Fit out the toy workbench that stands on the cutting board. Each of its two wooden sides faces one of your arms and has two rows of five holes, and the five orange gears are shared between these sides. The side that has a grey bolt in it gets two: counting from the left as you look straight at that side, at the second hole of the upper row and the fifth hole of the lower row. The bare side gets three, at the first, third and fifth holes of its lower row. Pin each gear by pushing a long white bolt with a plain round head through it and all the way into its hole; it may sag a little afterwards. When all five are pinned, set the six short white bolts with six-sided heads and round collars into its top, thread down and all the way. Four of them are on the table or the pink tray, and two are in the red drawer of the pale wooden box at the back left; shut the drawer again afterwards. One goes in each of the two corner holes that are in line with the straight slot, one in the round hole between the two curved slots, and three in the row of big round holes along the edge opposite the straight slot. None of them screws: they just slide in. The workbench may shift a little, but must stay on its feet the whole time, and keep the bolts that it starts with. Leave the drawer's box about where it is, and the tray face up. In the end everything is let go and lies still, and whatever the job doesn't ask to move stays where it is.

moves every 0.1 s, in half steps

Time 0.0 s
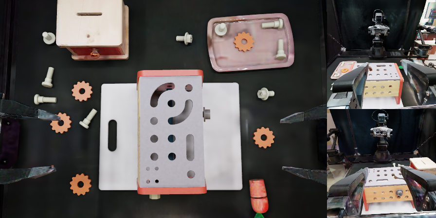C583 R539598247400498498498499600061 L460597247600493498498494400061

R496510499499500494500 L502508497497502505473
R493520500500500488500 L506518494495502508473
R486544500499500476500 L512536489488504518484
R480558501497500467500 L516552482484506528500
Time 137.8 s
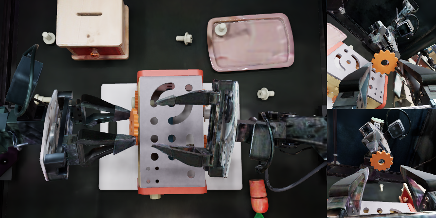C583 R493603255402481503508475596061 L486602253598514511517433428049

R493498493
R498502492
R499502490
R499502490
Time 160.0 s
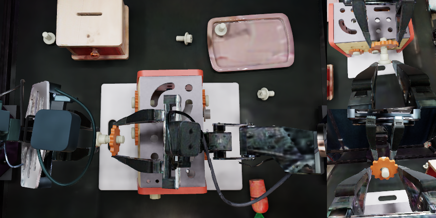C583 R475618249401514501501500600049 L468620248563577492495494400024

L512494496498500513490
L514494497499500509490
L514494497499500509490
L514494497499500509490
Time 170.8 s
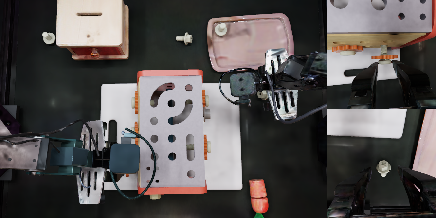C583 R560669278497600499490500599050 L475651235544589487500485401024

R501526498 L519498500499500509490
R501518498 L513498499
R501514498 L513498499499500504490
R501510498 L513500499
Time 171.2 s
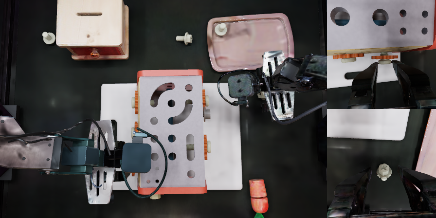C583 R559672278497600499490500599050 L478651235540590487501485401024

R501510498 L514498500
R501508498 L510500499
R501504498 L507498500
L506498499
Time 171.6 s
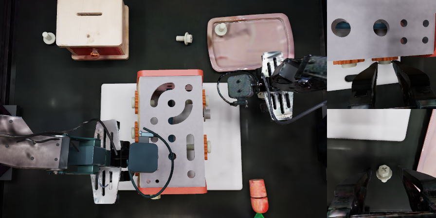C583 R559673278497600499490500599050 L480652235540591487501485401024

hold
hold
R501502498500500500460 L501496498
R501502498500500500460
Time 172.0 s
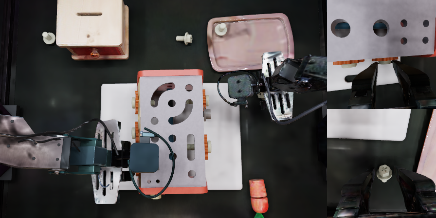C583 R559673278497600499490500599033 L480652235540591487501485401024

R502500501500500500464
R500500500500500500471
R500500500500500500471
R500500500500500500471
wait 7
R500490500 L502498501500500500514
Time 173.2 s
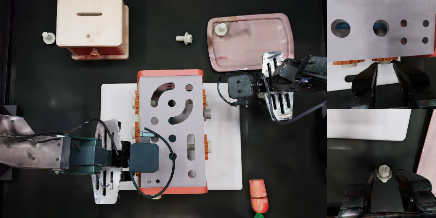C583 R559673278497600499490501599030 L480652235540591487501485401024

R500480500 L500500500500500500511
R486452503501502506490 L500500500500500500509
R471430508506502513490
R451420513510504521490 L493496500
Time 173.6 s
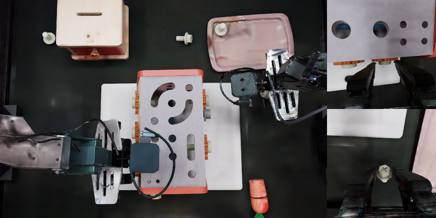C583 R559667278495600500491500600030 L480651235540591487501485401034

R439422513511506526490 L489490502
R431424510511504526490 L484486502
R430424509510504528490 L471488512
R429424506509504530490 L460490522502500504500
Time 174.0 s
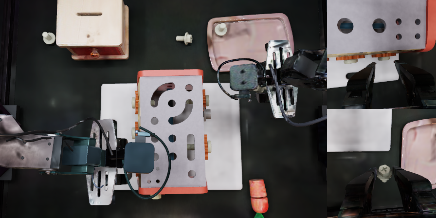C583 R550656280482598506494493600030 L478648236541590486500485401034

R426420507511506531490 L450492529
R445440505509504523490 L463498524
R444440502508502524490 L457506534504502505500
R438432503508502529490 L447512544508504505500
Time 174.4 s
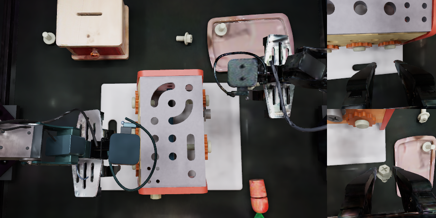C583 R542647280470595510498488599030 L472646241540591488499487401034

R430422502509504534490 L437514557507502507500
R426420500508506536490 L432516561507502507500
R426420497508504536490 L427520560508504510500
R427420495506504535490 L426522559508504510500
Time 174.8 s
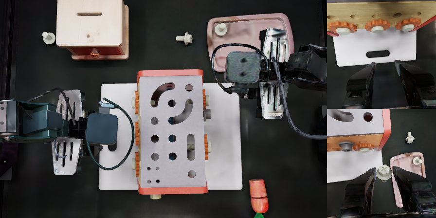C583 R531637280454588515504485599030 L462647251538592492497493400034

R429422492506504535490 L425522556507504512500
R431424489505502537490 L426522555505504510500
R434426488505502537490 L425524554505504510500
R435430486502502537490 L425524554504506512500
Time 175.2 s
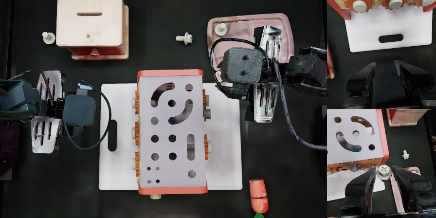C583 R522628279440578518509484598030 L451648262535594495493498400034

R438434486502502537490 L426524555504506512500
R439434484502502537490 L427524553503506514500
R440440482499502538490 L432524556501506513500
R442446479499500538490 L436524558500506514500
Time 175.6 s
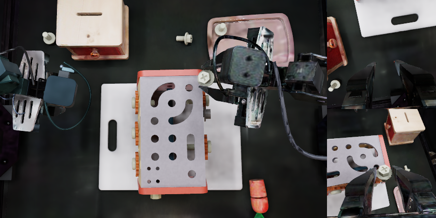C583 R513620277426565519513486598030 L441649273530595498487502401034

R447456480498500537490 L439524558500506514500
R454472475497500534490 L446524558497506512500
R458482473495500533490 L451524564495508511500
R461488472496500531490 L458520568496506509500
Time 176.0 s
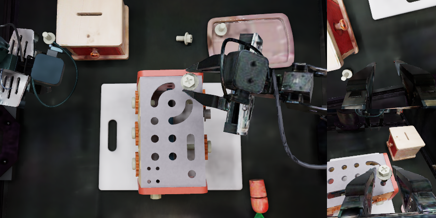C583 R506616275416551519516490598030 L433652283525597498482503402034

R464498472495500530490 L463516571496504507500
R468504472496498528490 L469516570496504507500
R471508471496498528490 L471514574494504506500
R478514476496498521490 L471514574495506504500
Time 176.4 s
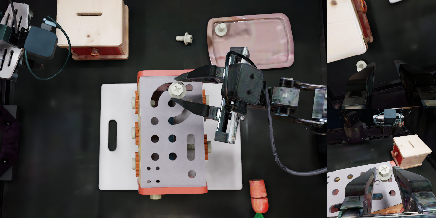C583 R501618271409536518518495598030 L427653298522597497477503403034

R485518479495498516490 L471514570493504503500
R489518483496498509490 L474514562493504503500
R489512483499498509490 L479512546494502501500
R493510486498498506490 L485518533
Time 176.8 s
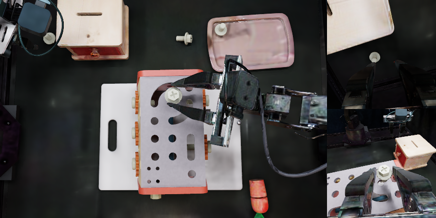C583 R499622269407532518518498598030 L423654309521598496474502403034

R494506487 L488520526494502501500
R496502488 L490522522
R495500490 L491520518
R495500490 L493518515
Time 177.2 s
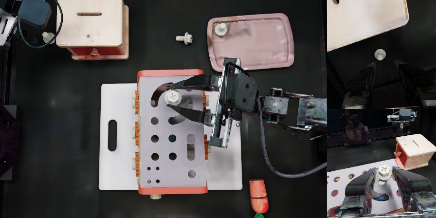C583 R499624269407531518518498598030 L421656314521598495473501404034

R495498490 L493516510
R495496490 L497518505
R497494491 L498520503
R497494491 L498524499
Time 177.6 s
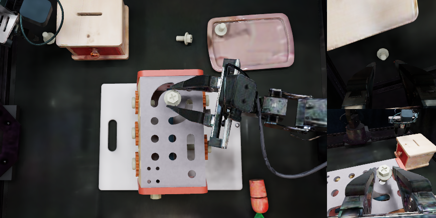C583 R499624269407531518518498598030 L421658316521598495473501404034

R495494492 L497518498
R498494496 L496514495
R498496499 L495512492
L495512492
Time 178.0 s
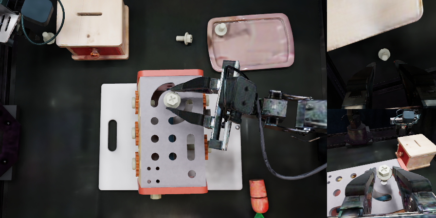C583 R499624268406531517517498598030 L421659316521598496473501404034

L497510491
L497510491
L497506493
L497506493
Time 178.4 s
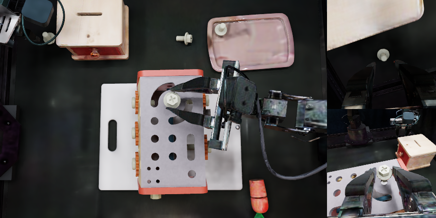C583 R499624268406530517517499598030 L421660316521598494473500404034

L498504496
L499502497
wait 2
R500500500
R500502500
R500508500499500497490
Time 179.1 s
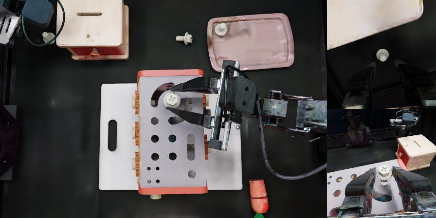C583 R499623268406530517517499598030 L421660315521598494473500404034

R500514500
R498518499500500493490
R498522499500500493490
R498516499
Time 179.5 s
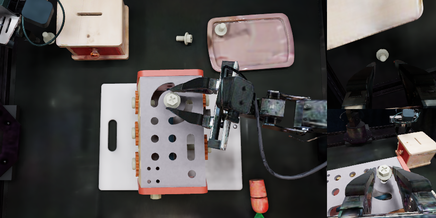C583 R499626268407532517518499598030 L421660315521598494473500404034

R497512498
R498508499
R498506499
R498504499
R498504499
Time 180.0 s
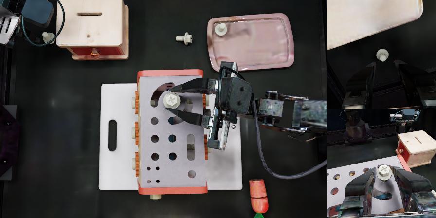C583 R499627268407533517518499598030 L421660315521598494473500404034

hold
hold
hold
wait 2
R500502500 L499504502501502498500
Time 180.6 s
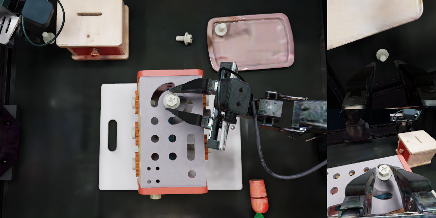C583 R499627268407533517517498598030 L421660315521598494473500404034

R500504500501500503490 L499508502
R502512501498500506490 L501520503
R503520502 L502528501
R506524502 L501524498
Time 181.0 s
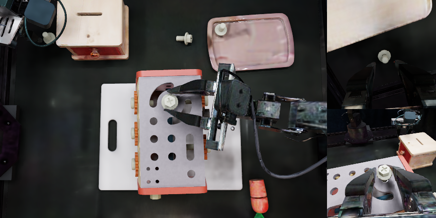C583 R498628267406530516516499599030 L421663316521598494472500404034

R508524505 L502522494
R508522505 L502520494
R510524507 L503522492
R510524507 L504520493
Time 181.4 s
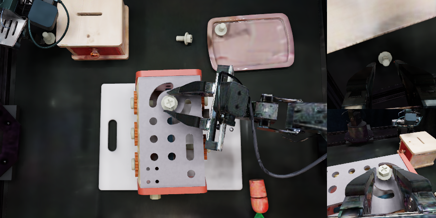C583 R498629267406530516516498599030 L422666316521598494473500404034

R510520507 L503516492
R510518507 L503514492
R510518507 L503516492
R510516507 L503512492
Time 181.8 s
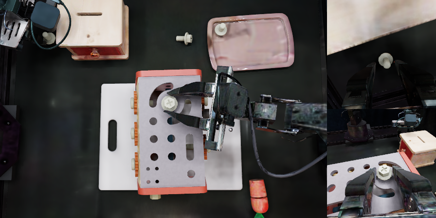C583 R498631267406530516516498599030 L422668316521598495473500404034

R510514507 L503508492
R509514508 L503504492
R509514508 L503504492
R509512508 L503504492497504501466
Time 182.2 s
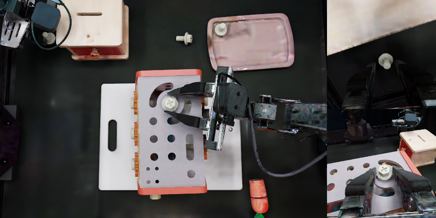C583 R498632267406530516516499599030 L422668316521598494473500404027

R508508505 L503504492497502501466
R505504503 L502502494498502499479
L501502496498500499490
L499502497500500500490
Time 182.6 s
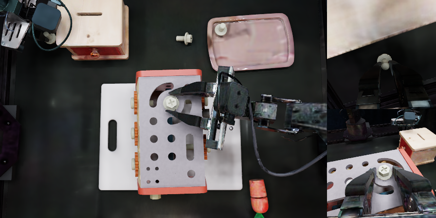C583 R499632268406531516517499599030 L422669316522597494472500404011

L498500499500500500490
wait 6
R499502502499502502514 L500490500
R499500502499502502511 L497480501
R499502497500500500509 L503458485498500496490
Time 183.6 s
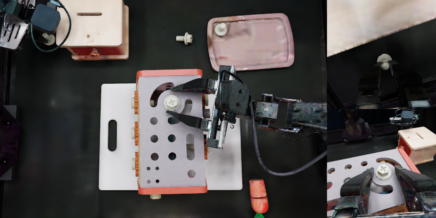C583 R499632268406531517518500598039 L422667314521597492471499404011

R497500498 L509438475498498492490
R502494497 L521436456497498486490
R508488495 L527444444495498482490
R510482495 L533450438491498480490
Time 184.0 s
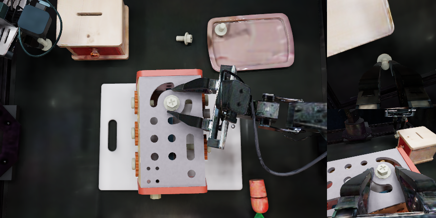C583 R500632268407531517518500598039 L424658306529595489472498404011

R511466502498502506500 L536452437491500477490
R509458508496504509500 L540452438492502476490
R507450514495504511500 L543454437493502474490
R507464512496504507500 L532468459495502482490
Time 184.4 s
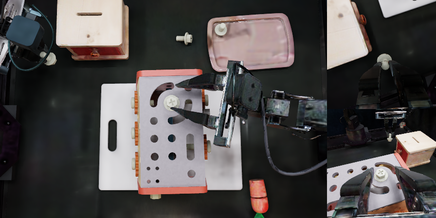C583 R502626270406528518520502598039 L430651295541590484470497404011

R496466524494506513500 L537466462494502480490
R485456533490508520500 L544460457490502475490
R481450545488510526500 L552454453490502472490
R476456549486508529509 L557450456489502469490
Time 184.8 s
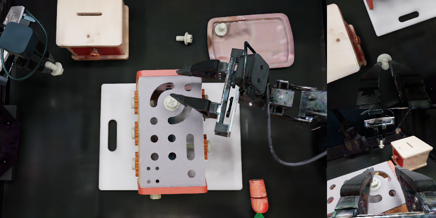C583 R501621276404520522524511596041 L437644288553582479469496405011

R473462549485506531509 L562446464487502468490
R474470543487504527505 L558450473488502471490
R478474538487502527500 L563450484486500470490
R480480537486500529500 L569446493486500470490
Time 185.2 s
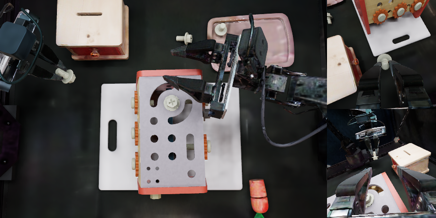C583 R498619283403507523525525594048 L446637282566570473467494406011

R483482534486498529500 L568446499488500471490
R484484532485496526500 L571442508488500471490
R483482527486494525500 L575440517488500471490
R484484525486494522500 L577440524488500471490
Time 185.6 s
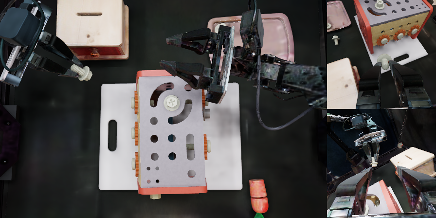C583 R496618289402496522519538591048 L457629283576557468466492406011

R478480519491496518500 L576440530488500471490
R474478514494496513500 L575440535489500474490
R472476510495496511500 L576440537491500473490
R478478507499498509500 L555454526494502480490
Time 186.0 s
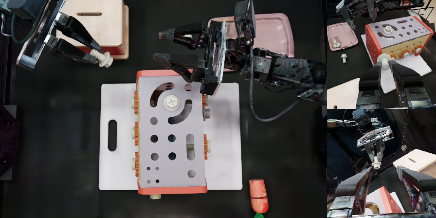C583 R493617292402492520515543589048 L469621287583543464465491407011

R482480505500498507500 L549458527496502481490
R483480504 L546458528496502483490
R486482503 L545458527498502484490
R487482501 L540462523498502484490
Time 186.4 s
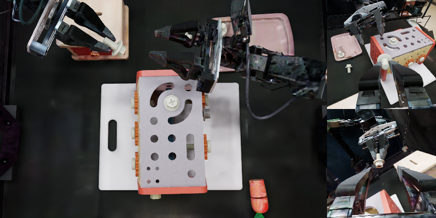C583 R492617292402490520514543589048 L475617291586535462463491408011

R487486501 L535466520500500486490
R487486501 L528470516500500488490
R490486501 L523472515501500491490
R493486500 L522474514501502491490
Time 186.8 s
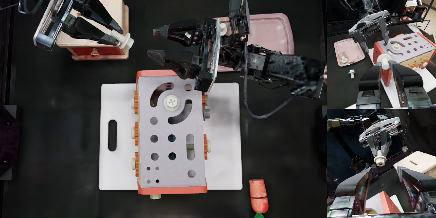C583 R491617293402490520514543589048 L478614293587532462463492408011

R493486500 L520476513501502491490
R494486498 L521476511501500491490
R494488498 L521474511501500491490
R497492498 L518476512501500491490
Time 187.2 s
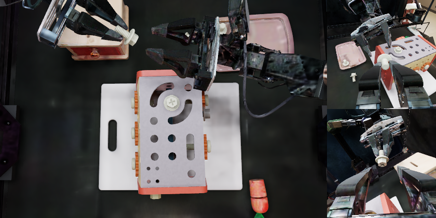C583 R490615293403489520514543589048 L481613294588529462462492408011

R497494498 L513480509502500494490
R499496497 L510482507
R499498497 L509482504
L508484503
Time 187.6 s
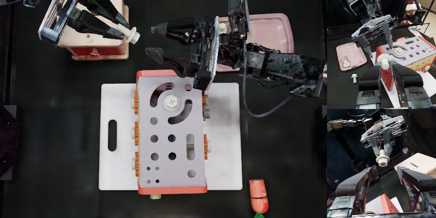C583 R490615293403489520513543589048 L481612295588528462462492408011

L507484504
L505488503
L503492502
L503496499
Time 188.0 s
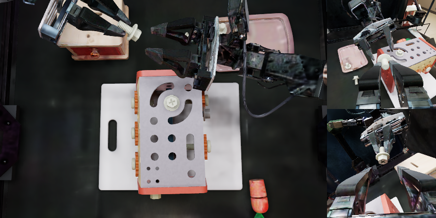C583 R490615293403489520513543589048 L482610295588527462462494408011

L501500498
L502500501
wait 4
R499498502499500497500
R496496499499500494500
R492494502
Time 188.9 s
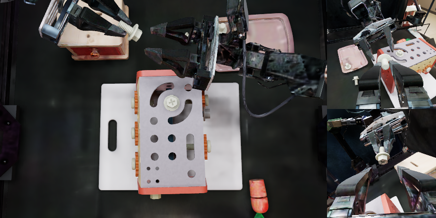C583 R490615293402491520514544589048 L482610295588527462462494408011

R486494503499498494500
R486494503
R489496502
R493496503
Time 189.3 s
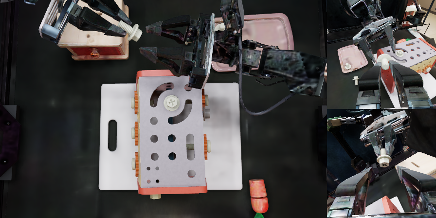C583 R488614293402493519514544589048 L482610295588527462462494408011

R496500502
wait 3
R498504499
hold
R498504499
R497504501
R496502502
R492502505
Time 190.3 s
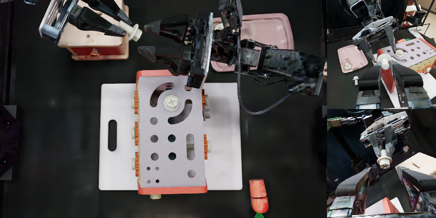C583 R487613293402493519514544589048 L482610295588527462462494408011

R487498506
R485498505
R485498505
R489498502
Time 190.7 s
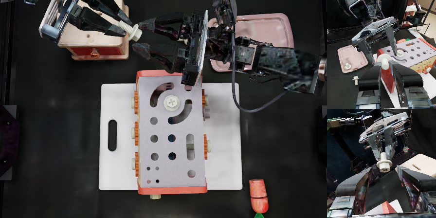C583 R485613294402493519514544589048 L482610295588527462462494408011

R492498502
R494500501
R496502499
hold
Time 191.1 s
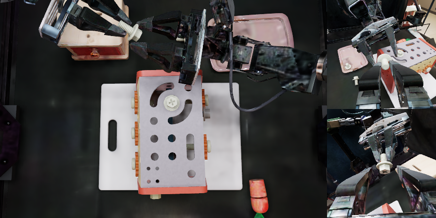C583 R484613294402493519514544589048 L482610295588527462462494408011

hold
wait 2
R500502500500500500460
R500498500500500500460
R500500500500500500466
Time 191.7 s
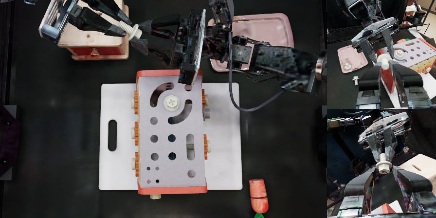C583 R484613295402493519514544589031 L482610295588527461462494408011

R501500498500498500470
R500500500500500500470
R499500497500500500470
hold
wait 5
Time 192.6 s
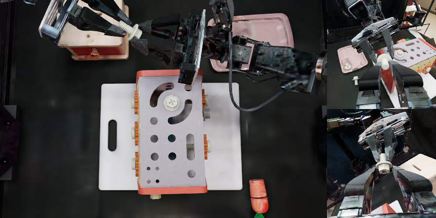C583 R484613295402493519514544589031 L482610295588527461462494408011

L500500500500500500520
L500498500500500500520
L498500499500500500516
R503500507
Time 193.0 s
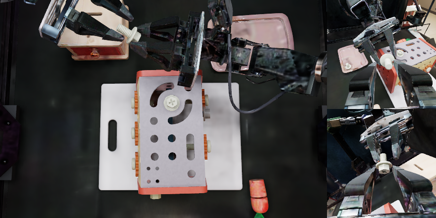C583 R483613293402493518513544589031 L482610295588527462462494408029

R503498509
R503500507
R503500507
R503500507
R503500507
R502500504 L490496505
L479490510
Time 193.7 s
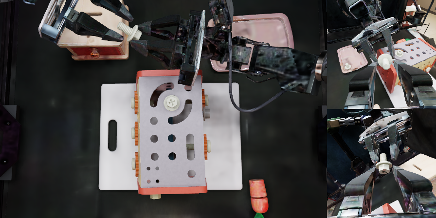C583 R484613294402493519514544589031 L482610295588527461461494408029

L464486500497502501500
L454484489
L463496457492502505500
L475508431491502506500
